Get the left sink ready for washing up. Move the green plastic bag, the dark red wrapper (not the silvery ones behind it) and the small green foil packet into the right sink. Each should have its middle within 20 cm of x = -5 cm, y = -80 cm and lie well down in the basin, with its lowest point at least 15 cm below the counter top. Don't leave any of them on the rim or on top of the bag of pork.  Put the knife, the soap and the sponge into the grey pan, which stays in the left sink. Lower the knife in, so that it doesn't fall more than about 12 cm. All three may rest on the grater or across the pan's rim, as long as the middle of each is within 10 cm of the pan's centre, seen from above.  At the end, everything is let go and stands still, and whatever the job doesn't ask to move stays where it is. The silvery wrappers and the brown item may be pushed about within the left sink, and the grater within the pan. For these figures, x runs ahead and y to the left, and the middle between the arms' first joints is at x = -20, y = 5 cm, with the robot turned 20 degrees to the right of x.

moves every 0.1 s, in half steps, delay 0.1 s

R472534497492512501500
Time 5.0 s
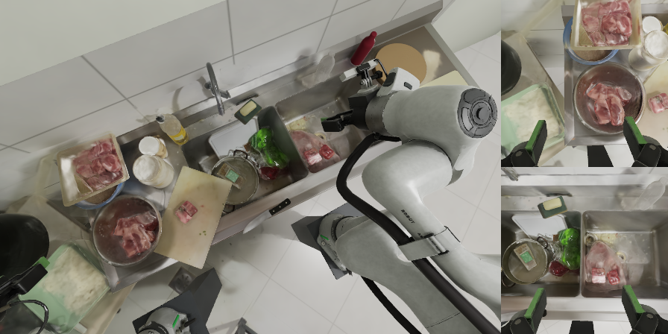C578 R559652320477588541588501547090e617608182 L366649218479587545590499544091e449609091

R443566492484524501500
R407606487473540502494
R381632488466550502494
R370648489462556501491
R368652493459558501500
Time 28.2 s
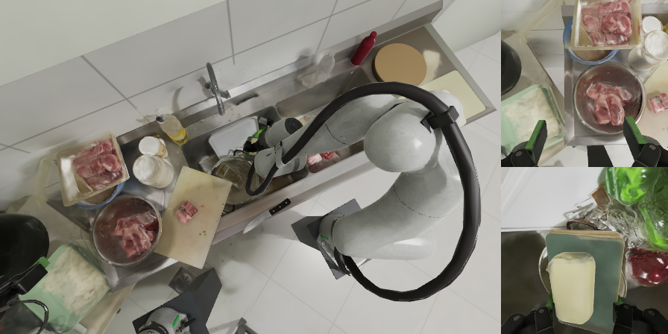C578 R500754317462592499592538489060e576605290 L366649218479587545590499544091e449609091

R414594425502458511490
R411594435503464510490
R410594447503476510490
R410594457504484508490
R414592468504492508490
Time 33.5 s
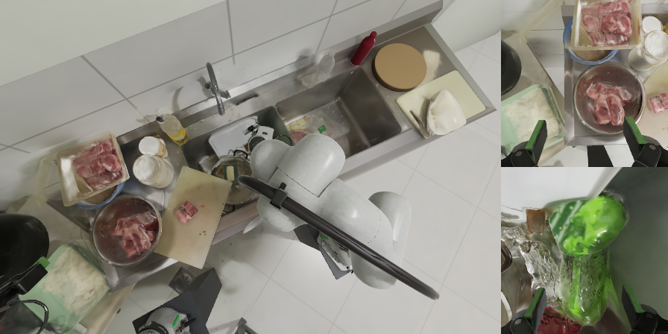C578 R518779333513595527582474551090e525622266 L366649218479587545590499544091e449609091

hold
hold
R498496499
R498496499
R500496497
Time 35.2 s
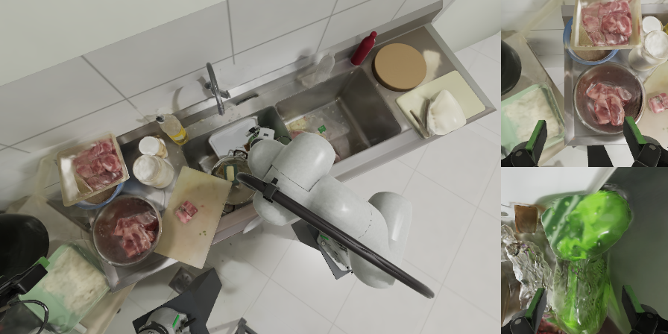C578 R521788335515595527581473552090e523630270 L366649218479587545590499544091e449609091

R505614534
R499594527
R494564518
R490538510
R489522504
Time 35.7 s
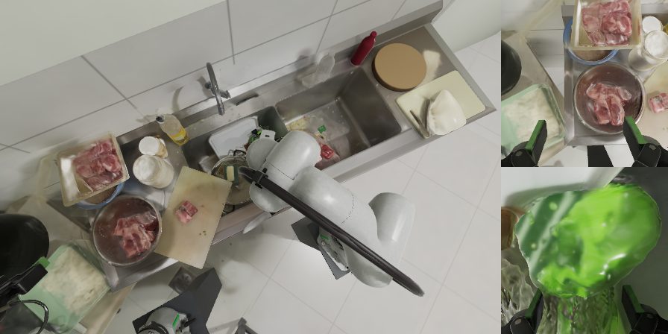C578 R524804340516595528580472553090e521646277 L366649218479587545590499544091e449609091

R490512500
R494512498
R495512496
R497510498498500503460
R498508499498500503460
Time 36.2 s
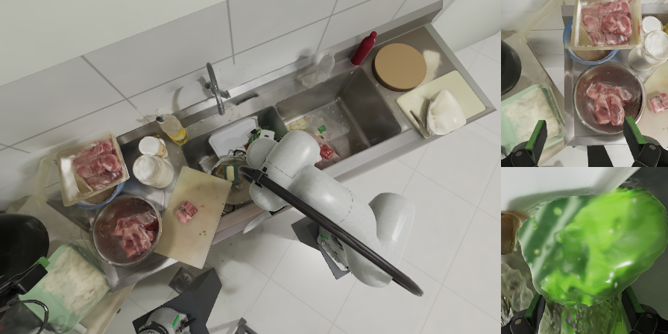C578 R523805340515595527581473552090e521647278 L366649218479587545590499544091e449609091

R499506502499500502460
R498506499499498502460
R498506496498498499460
R498506496498498499460
R498478496498498499460
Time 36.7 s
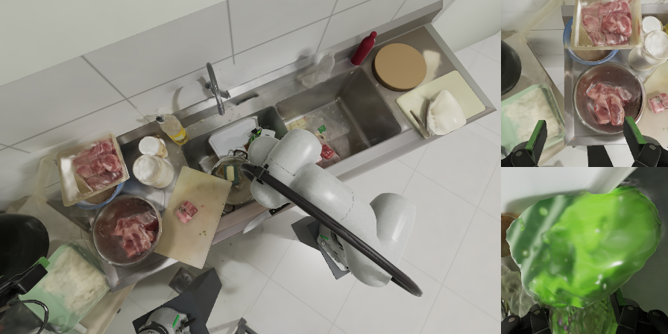C578 R523805341514595527581474552066e522647279 L366649218479587545590499544091e449609091

R498452496
R497410490
R496370485
R501334476
R507312465
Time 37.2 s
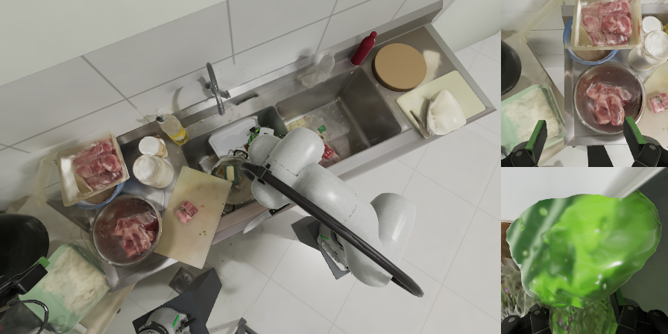C578 R521802342512595528581474553066e522644279 L366649218479587545590499544091e449609091

R511324456496504495490
R515346451495504496490
R519394455495504496490
R523434463
R525462474
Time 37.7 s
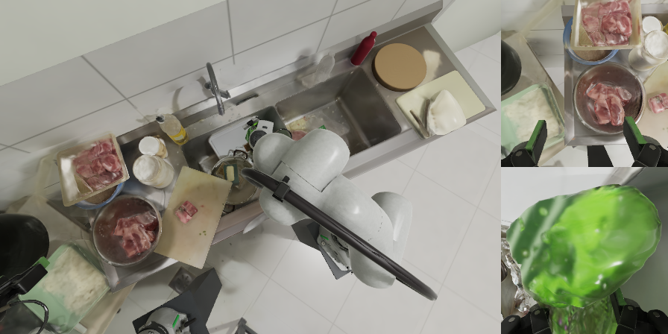C578 R518776339512595528581474553066e527621269 L366649218479587545590499544091e449609091

R524476481
R521478486
R514476488
R506478489
R500482493
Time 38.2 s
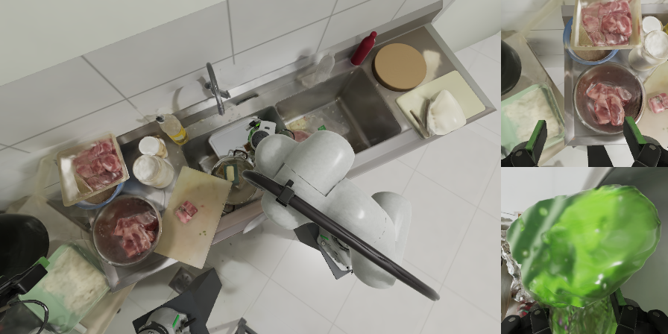C578 R521774337514595527580473553066e528618267 L366649218479587545590499544091e449609091

R498490496
hold
hold
R502506504
R499506504
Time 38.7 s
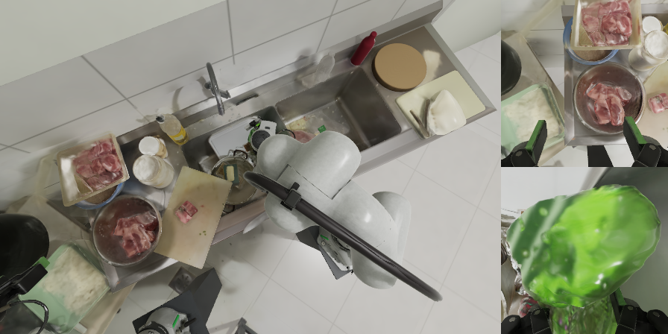C578 R521771336514596526581474553065e530614265 L366649218479587545590499544091e449609091

R499506504
R499506504
R499506504
R499506504
R499506504
R499506504
R496464505499500502490
R494422505498502503490
R488364503496504505490
R481318496492504507490
R482288484488504509490
R486282472486502512490
R511292478486504512490
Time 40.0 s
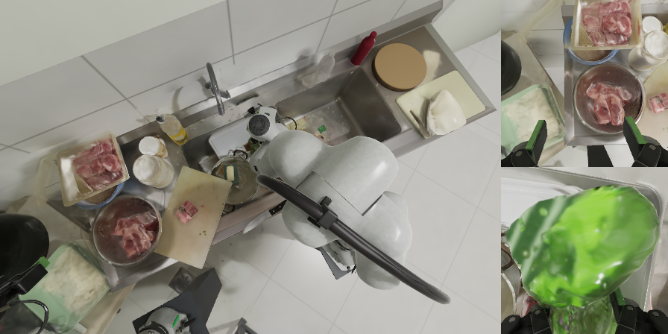C578 R519748342515595526582474551065e541602258 L366649218479587545590499544091e449609091

R534306491486504515490
R575352517488506513490
R604390541490504513490
R628440559493502510490
R641474572495498506490
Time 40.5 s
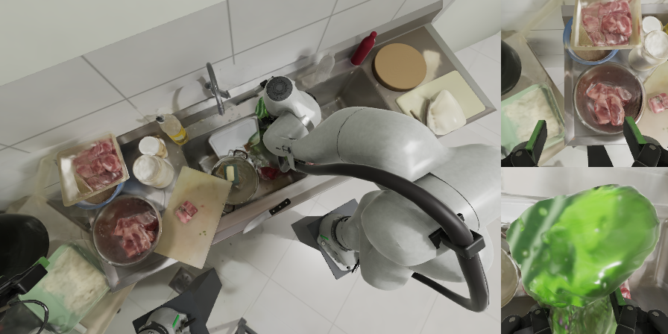C578 R531718349511597520585480549065e569586253 L366649218479587545590499544091e449609091

R648494577
R645502577499498504490
R646506578504500505490
R651508582506500502490
R657510581508500499490
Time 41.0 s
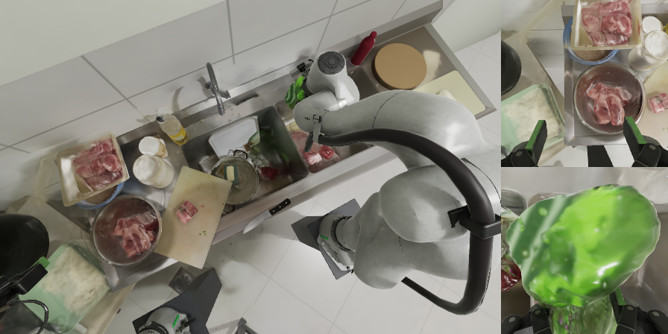C578 R563716362509598518585483550065e577585257 L366649218479587545590499544091e449609091

R660510581508500496490
R658510582508500496490
R658510582508500496490
R657522584508500496490
R657534584508500496490
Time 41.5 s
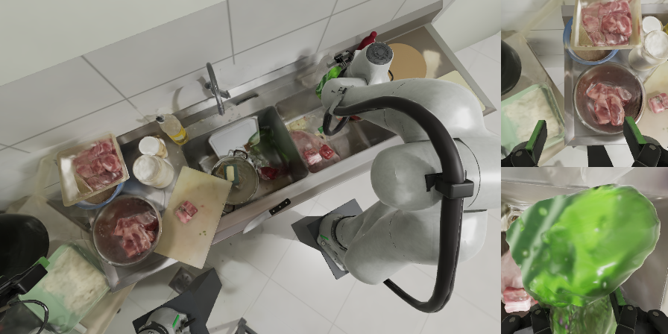C578 R596718373510597521585481549065e577589266 L366649218479587545590499544091e449609091

R644570579506500495490
R632604575506500495490
R597646564504500495490
R569676552
R536694542
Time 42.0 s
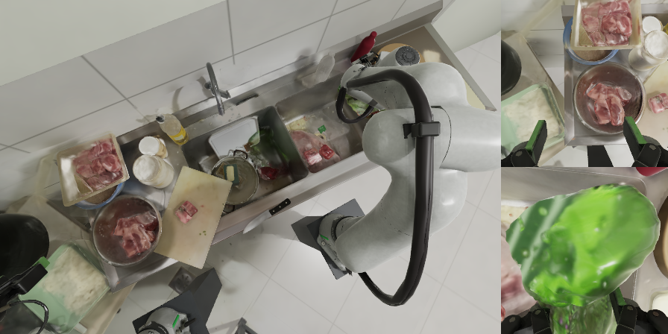C578 R622729381511597523585479548065e580597281 L366649218479587545590499544091e449609091

R513702535
R503700530
R499698527507502500490
R501696526507502500490
R502694524506502502490
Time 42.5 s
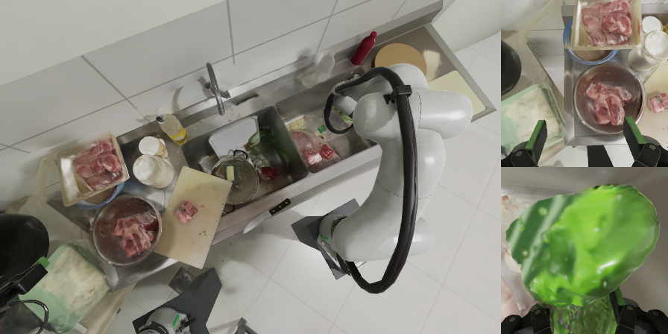C578 R626768382513597522584478549065e587621304 L366649218479587545590499544091e449609091

R505678524506502502490
R503660525506502502490
R502628527507502500490
R499602527506502499490
R496562525506502499490
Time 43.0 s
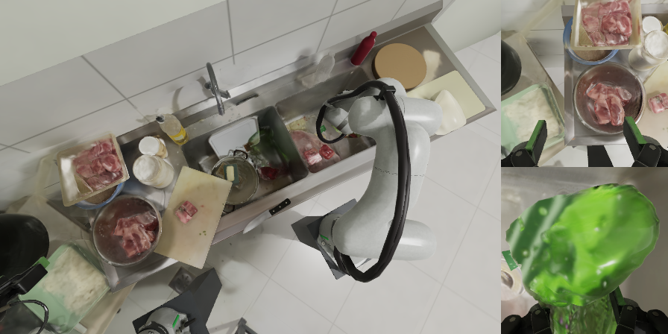C578 R627799382512597522585478549065e595645314 L366649218479587545590499544091e449609091

R495532524
R494510521506502502490
R492502514
R493502510503502502526
R495502506503502502526
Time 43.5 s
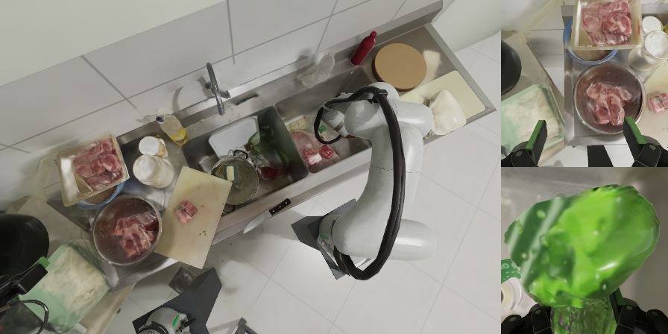C578 R627804384513596523584477548064e595652315 L366649218479587545590499544091e449609091

R496502505503502500526
R498502503503502500519
R499504502500500500507
R498504499
R501504498
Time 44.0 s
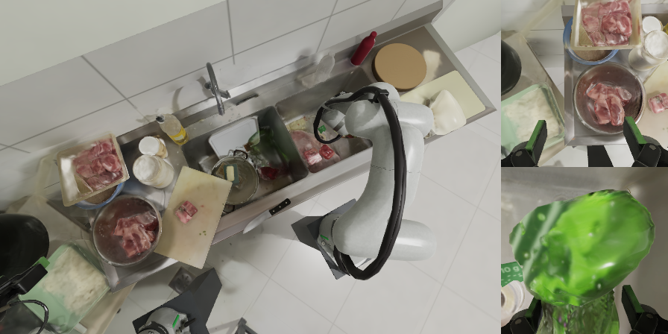C578 R626804385512596524585477548090e596652315 L366649218479587545590499544091e449609091

hold
hold
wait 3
R494460491
R489422479
R481368466500502500500
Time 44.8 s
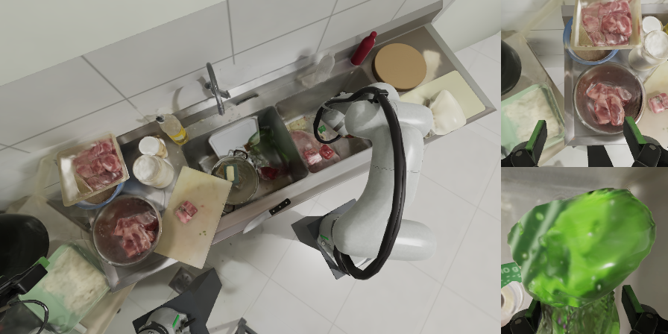C578 R627804385512596524585477547090e595650315 L366649218479587545590499544091e449609091

R473324449499504502500
R463294437496512505500
R457280427491518508500
R452282421488532513500
R448286420485542516500
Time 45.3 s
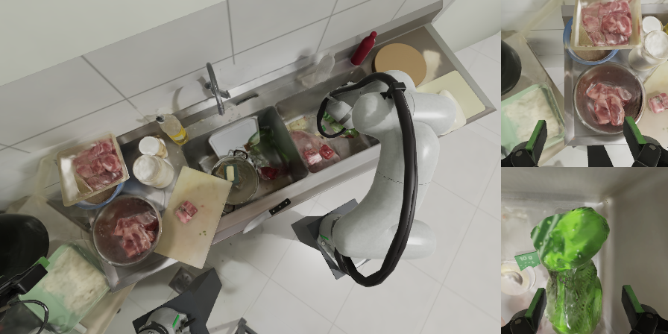C578 R624777384512596525588477543090e590629308 L366649218479587545590499544091e449609091

R433300419486554519500
R419312418487562520500
R391344412486570519500
R368372405485576516500
R348410400486578515500
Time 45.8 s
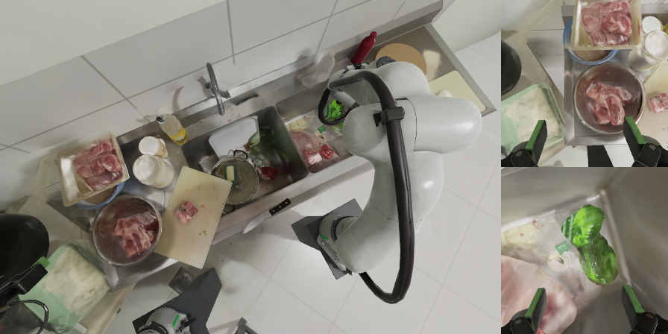C578 R611742378508598515599490510090e573604288 L366649218479587545590499544091e449609091

R338438400488580513500
R333464399487578510500
R337476401487578508500
R343484403488576506500
R346486406489576504500
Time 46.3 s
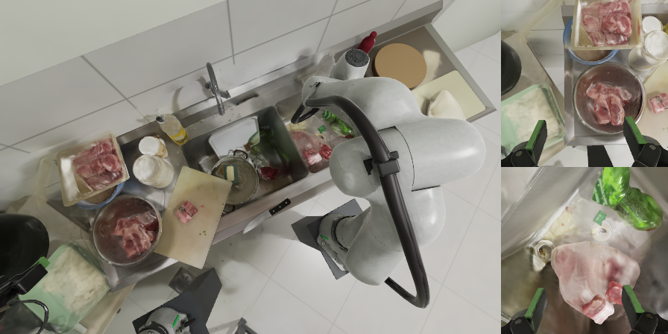C578 R578733365506600506592497461090e561595271 L366649218479587545590499544091e449609091

R352492398490572503500
R358498390492570501500
R367508377493564500500
R376518366494558498500
R389528355496552495500
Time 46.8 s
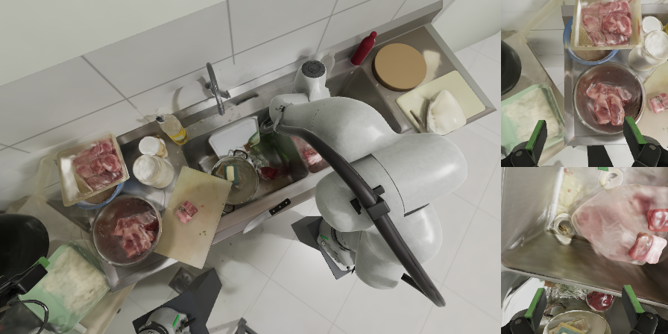C578 R546734350506600500566496425090e553594260 L366649218479587545590499544091e449609091

R398536350498548493500
R408550350499544492500
R416562353500540490500
R433592369502536491500
R453618387503530490500
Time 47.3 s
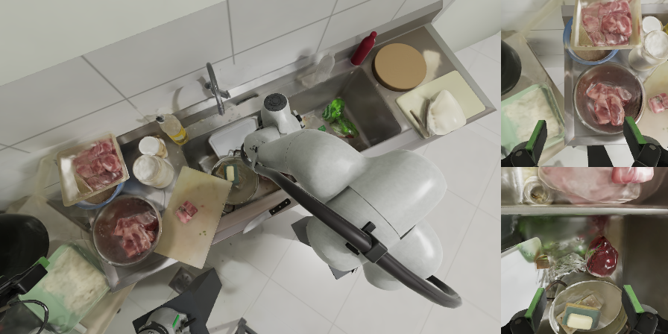C578 R525742326509599496545492411090e547594251 L366649218479587545590499544091e449609091

R487652418503522490500
R512674441504514488500
R528666466504508491500
R527646481503504492500
R518594496
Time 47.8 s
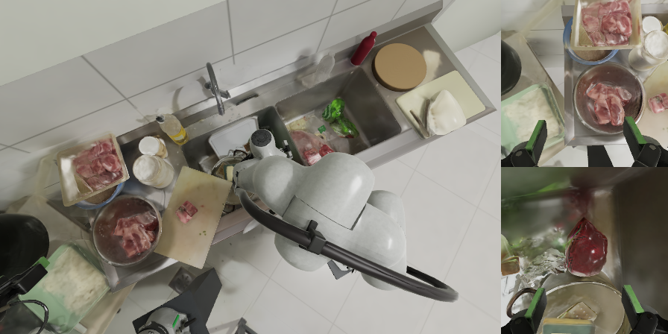C578 R518769306512599495533491406090e531608251 L366649218479587545590499544091e449609091

R506546505
R500512510
R498494506
R499488502
R504490498
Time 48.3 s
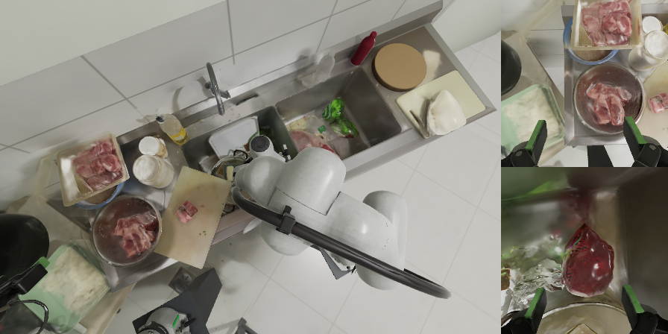C578 R519779307514599495532491406090e525617256 L366649218479587545590499544091e449609091

R504490498
R505490496
R505490496
R504490495
R505492494
R504494495
R504496495
hold
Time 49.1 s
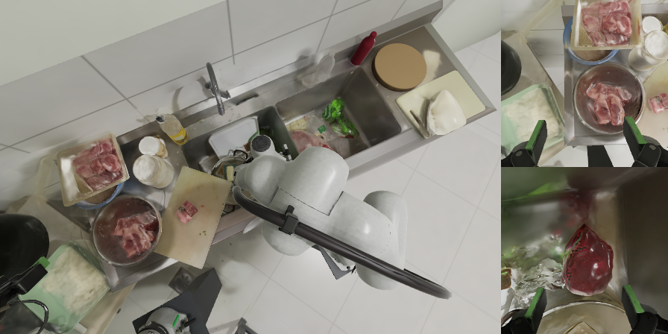C578 R520778307513599496532492406090e526615256 L366649218479587545590499544091e449609091

hold
hold
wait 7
R507534498501508498500
R512566494501514498500
R518600493501514498500
